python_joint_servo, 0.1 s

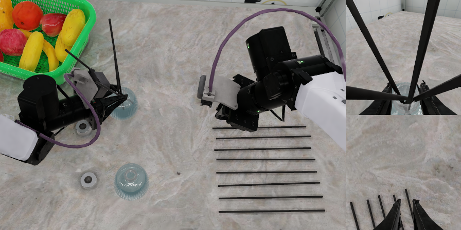R joints 17 89 66 -50 -17 -62, 310 -174 117, 20 35 -92, 97 -22 13, 13. L joints -21 116 37 64 38 8, 378 54 75, 51 -84 -21, -85 -52 1, 29. Camera 4 -5 708, 45 -9 -89, -3 -100 9
right.servo_j([0.289, 1.556, 1.149, -0.868, -0.292, -1.079])
right.gripper.move(0.013)
left.servo_j([-0.371, 2.028, 0.646, 1.115, 0.656, 0.146])
left.gripper.move(0.029)

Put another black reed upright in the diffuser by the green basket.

right.servo_j([0.339, 1.698, 1.269, -1.010, -0.107, -1.198])
left.gripper.move(0.018)
